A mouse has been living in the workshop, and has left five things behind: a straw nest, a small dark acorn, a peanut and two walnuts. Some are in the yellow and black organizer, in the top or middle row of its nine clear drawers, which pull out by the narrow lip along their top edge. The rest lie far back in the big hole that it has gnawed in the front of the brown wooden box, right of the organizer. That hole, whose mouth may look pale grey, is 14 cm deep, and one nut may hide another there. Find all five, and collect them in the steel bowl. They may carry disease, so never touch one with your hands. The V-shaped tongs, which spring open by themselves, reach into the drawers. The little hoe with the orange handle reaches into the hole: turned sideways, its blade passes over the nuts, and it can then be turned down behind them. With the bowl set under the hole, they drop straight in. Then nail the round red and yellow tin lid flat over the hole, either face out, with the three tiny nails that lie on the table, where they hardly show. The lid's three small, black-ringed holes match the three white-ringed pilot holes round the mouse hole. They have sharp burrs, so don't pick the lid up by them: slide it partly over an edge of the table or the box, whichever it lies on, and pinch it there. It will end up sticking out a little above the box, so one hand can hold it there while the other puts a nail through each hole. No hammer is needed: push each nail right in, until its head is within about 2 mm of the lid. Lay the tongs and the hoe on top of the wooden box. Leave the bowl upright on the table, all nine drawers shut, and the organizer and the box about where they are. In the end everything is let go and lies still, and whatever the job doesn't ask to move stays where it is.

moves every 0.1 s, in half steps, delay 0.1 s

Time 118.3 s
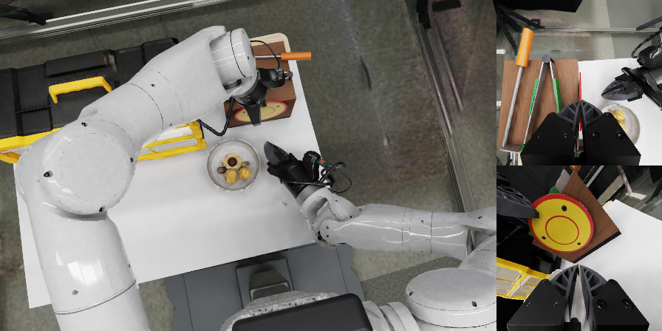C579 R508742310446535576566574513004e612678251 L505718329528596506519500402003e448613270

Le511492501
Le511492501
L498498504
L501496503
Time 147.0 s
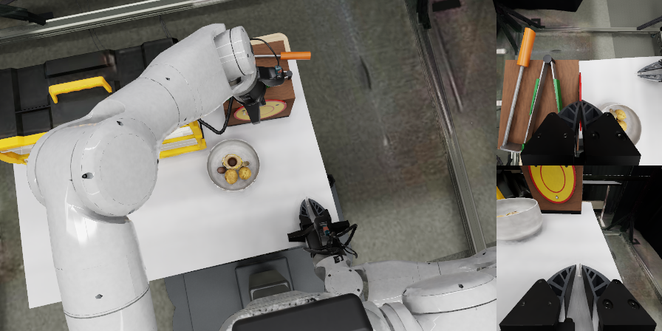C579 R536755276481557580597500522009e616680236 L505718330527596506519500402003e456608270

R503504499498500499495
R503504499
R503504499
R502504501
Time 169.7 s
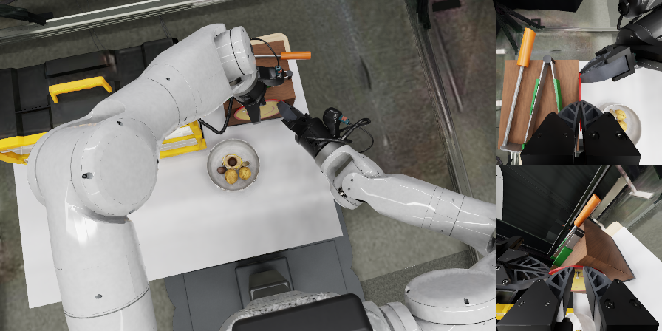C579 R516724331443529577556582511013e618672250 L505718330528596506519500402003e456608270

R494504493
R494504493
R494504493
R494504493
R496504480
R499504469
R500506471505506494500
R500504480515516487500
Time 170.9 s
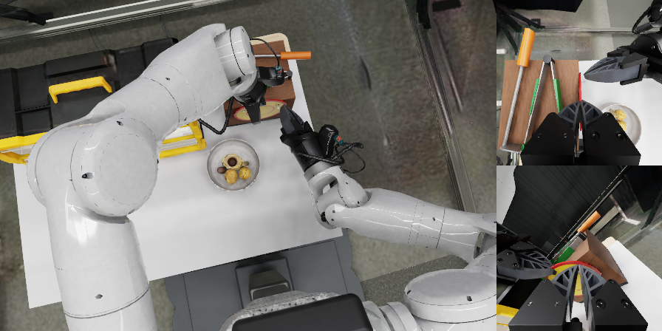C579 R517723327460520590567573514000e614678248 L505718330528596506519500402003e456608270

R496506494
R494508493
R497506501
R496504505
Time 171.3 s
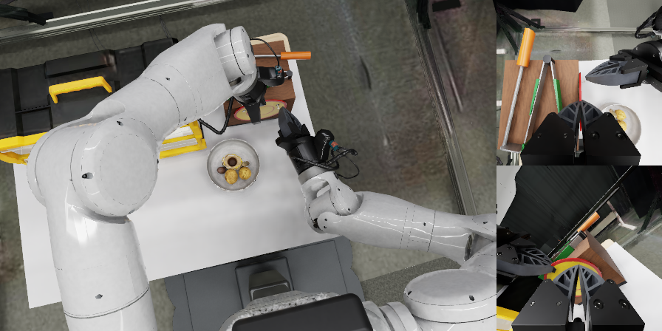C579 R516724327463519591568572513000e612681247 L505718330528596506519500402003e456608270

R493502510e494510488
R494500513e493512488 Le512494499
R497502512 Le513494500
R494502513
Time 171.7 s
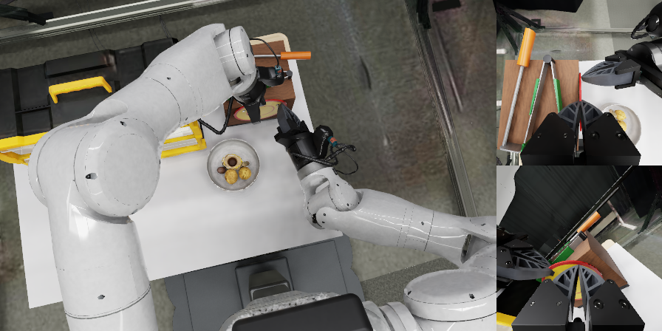C579 R516724329463519591568572513000e611682247 L505718330528596506519500402003e456607270

R495502515
R496500514
R497500507 L500500500500498500516
R497500505 L500502500498498499516
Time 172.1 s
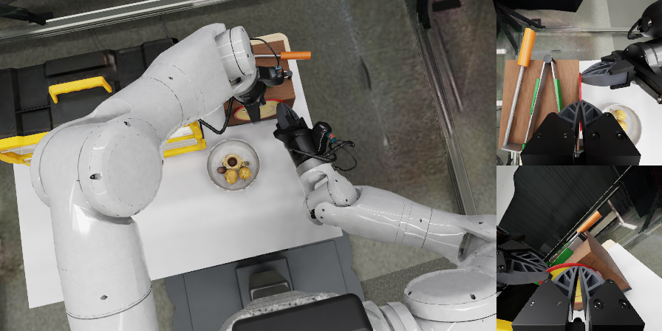C579 R515724331462519591568572513000e610682247 L505718330528596506520500402005e457607270

R498500504 L498504499500500500511
R498500504 L492506503
R498498504 L491506500
R498498504 L490504502
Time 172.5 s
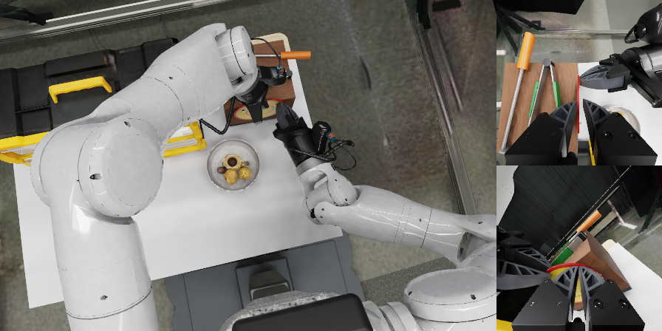C579 R515724331462520591568572513000e610683247 L506717330529596506520500402018e457607270

R498498504 L491504500
R502498492 L493504501
R502498481 L493504501
R500502462500498500514 L489490499
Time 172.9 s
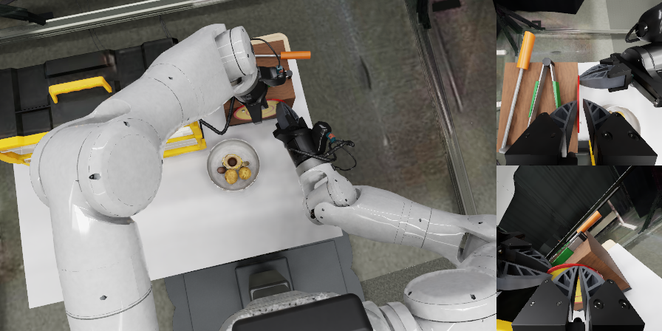C579 R515724331463519591568572513000e610683247 L506718330529596506520500402018e457606269

R496508447496496498507e509502471 L485476499
R482512434493494497514e506506469 L479454497
R473508432494494495509 L475440492
R467508434493492497516 L464432483501500503506
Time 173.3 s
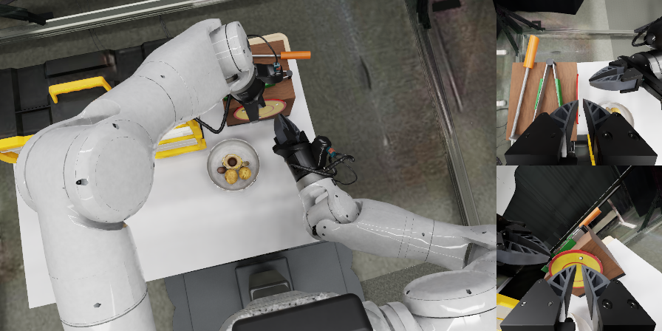C579 R513724320461521590570570514016e611683242 L504710328529596505519500402018e454600266

R467510438493492497510 L454430471501498503506
R477508456493494497509 L453438469502498501508
R482506467494496499505 L456446471502498501505
R491502482 L466464479499500502505
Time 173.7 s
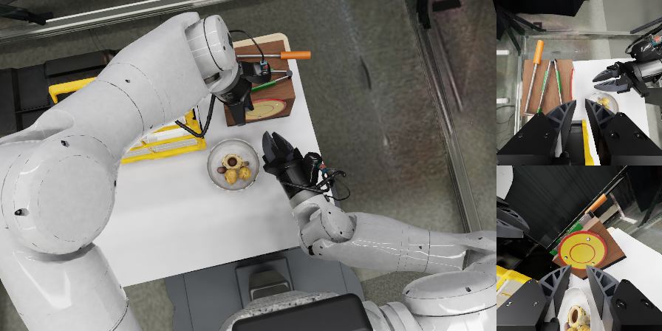C579 R509725312458525587571569514028e611684241 L497698322529596505519500402027e449591260

R494504488 L475476488
R496504494 L485490495
R496504494 L489498499e486500496
R496504494 L491504500e489504499
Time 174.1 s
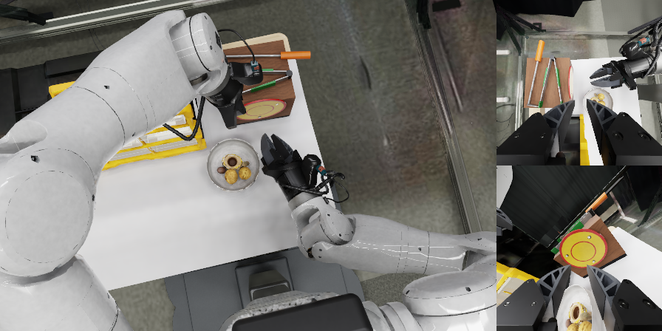C579 R509726311458525587571570514030e611684240 L494693320528596505519500402030e446587257

R496504494 L496504500
R496504494 L496504500
R498502495 L496504500
L496504500
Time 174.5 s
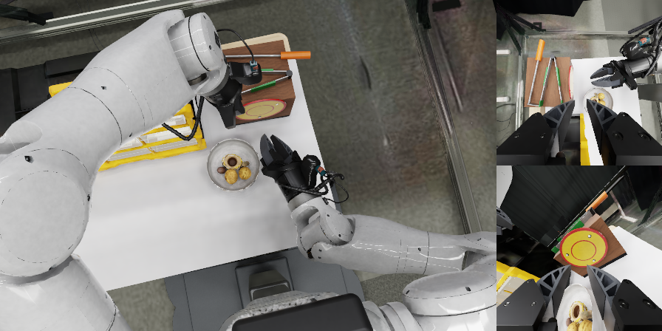C579 R508726310458525587570570514030e611684240 L494693320529596505519500402030e445587257

L496504500
L496504500
L496502500
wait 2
R491500509503502499495
R482498518505502498495
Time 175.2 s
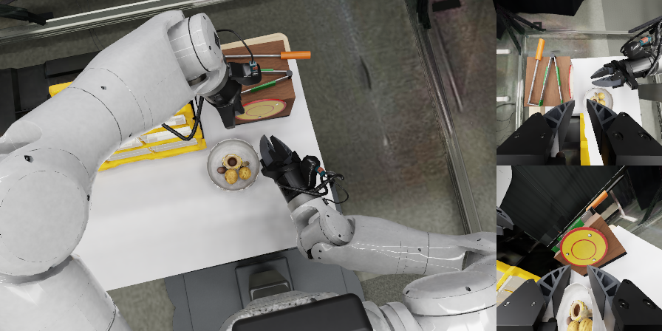C579 R508726310458526587571569514028e609686241 L493694320528596505519500402030e445587257

R463494536509506495483
R450494549512510494485
R445492551512510497481
R454494547511508496488
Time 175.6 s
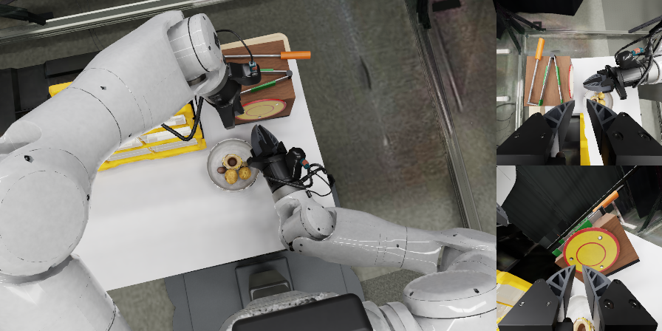C579 R501725318463521591574566514007e601691242 L493694320528596505519499402030e445587257

R470496539505504498500
R483496536
R493496530
R496494522
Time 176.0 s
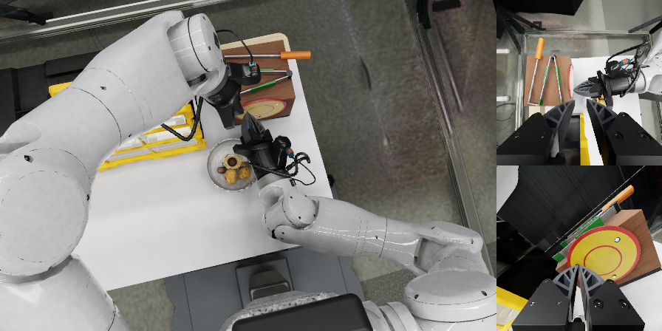C579 R495725325466519592575564515000e593694246 L493694320528596505519499402030e445587257

R498496519
R498494519
R498494513
R498494508
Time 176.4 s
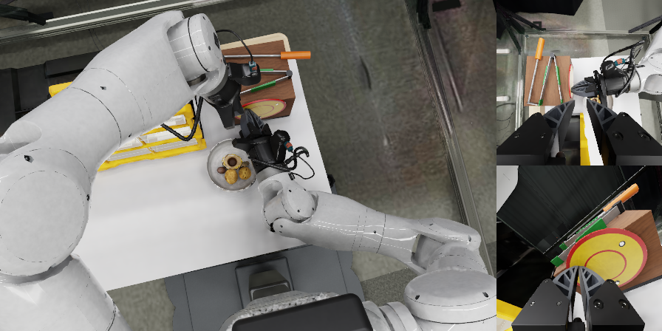C579 R495725327466519592575564514000e592694247 L493694320528596505519499402030e445587257

R501496494
R502496481
R514514476497498501500
R525536479496496500500
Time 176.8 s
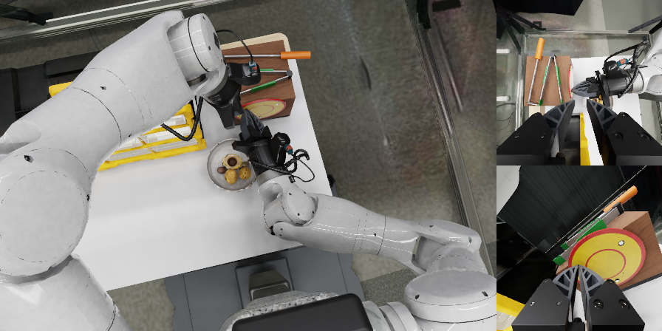C579 R496726324465519592575565515000e594694245 L493694320528596505519499402030e445587257

R537556491493494501500
R542570500490494502500
R544564510494494499500
R537554511494494499500
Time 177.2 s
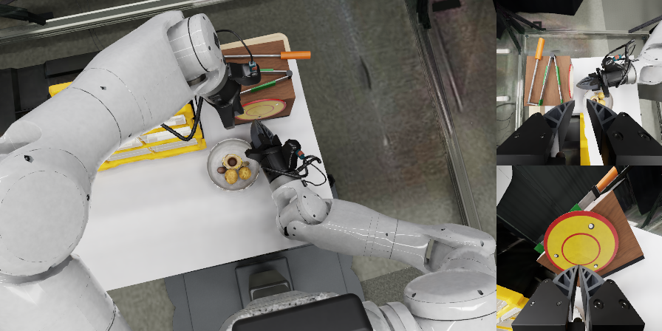C579 R502738323460524588573567515000e598692244 L493694320528596505519499402030e445587257

R523532522
R510514531
R500498529
R496494522
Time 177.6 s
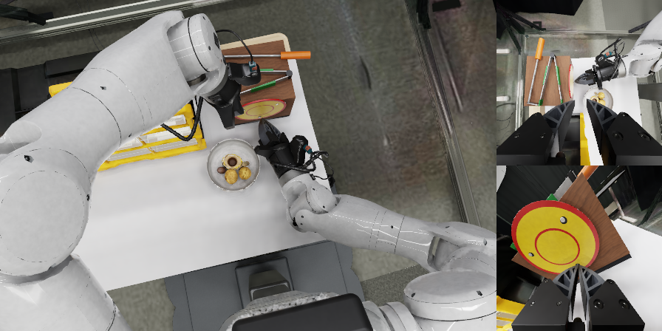C579 R505743327459526587573567514000e600691245 L493694320528596505519499402030e445587257

R496496518
R498494519
R498496513
R500494509
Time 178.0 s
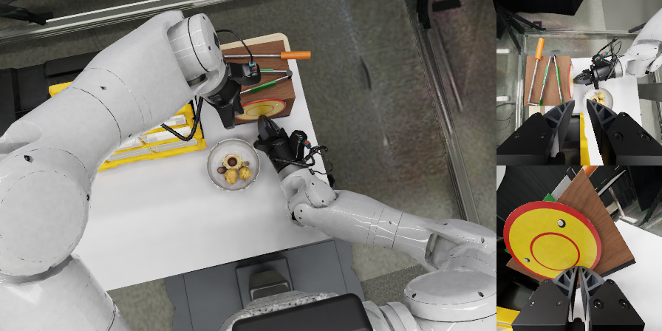C579 R505743329459526587573567514000e599691246 L493694320528596505519499402030e445587257

R501496494
R503496479
R507486461502500501514
R509478453499500502508
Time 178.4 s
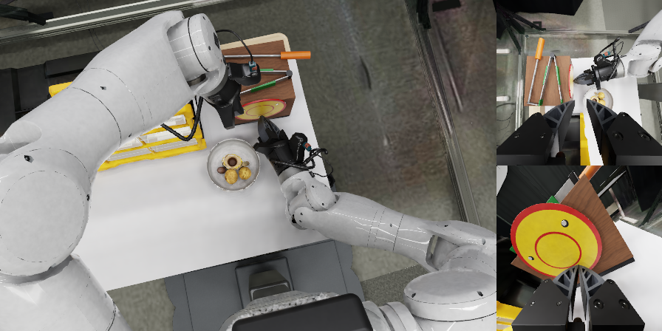C579 R505742326459525588573567515002e600691245 L493694320528596505519499402030e445587257

R509458449498500504514
R510440445498500504509
R509440449498498504515
R507448457498498504510
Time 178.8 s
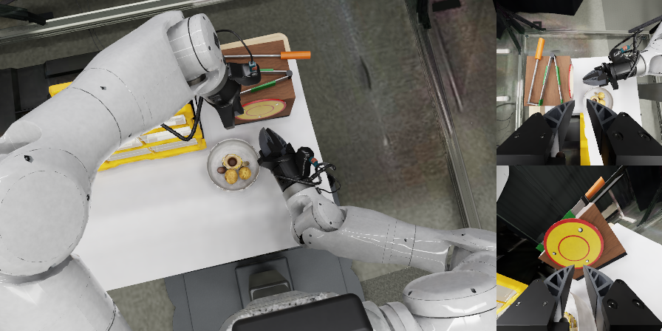C579 R507733316459526587572568514019e606687242 L493694320528596505519499402030e445587257

R507464470499498502509
R505474480501500503505
R504488491
R500498496
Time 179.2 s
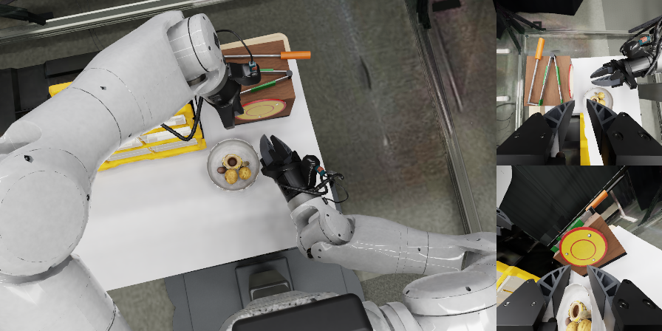C579 R508726310458526587571569514030e611685240 L493694320528596505519499402030e445587257

R502500501
hold
hold
hold
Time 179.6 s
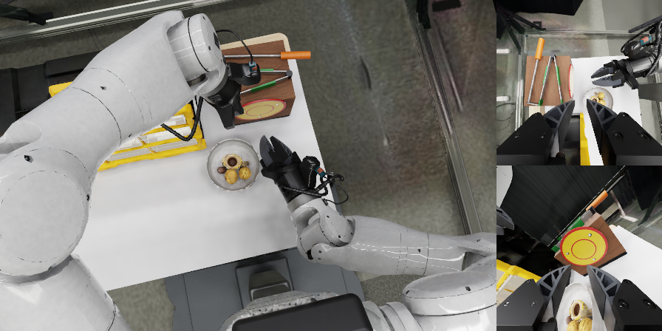C579 R508726310458526587570570514030e611685240 L493694320528596505519499402030e445587257

hold
hold
hold
hold
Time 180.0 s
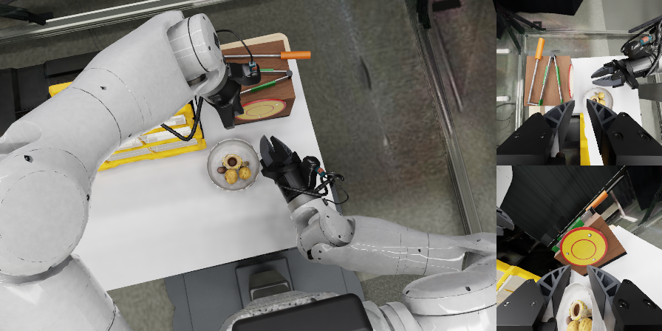C579 R508726310458525587570570514030e611685240 L493694320528596505519499402030e445587257

hold
hold
hold
hold
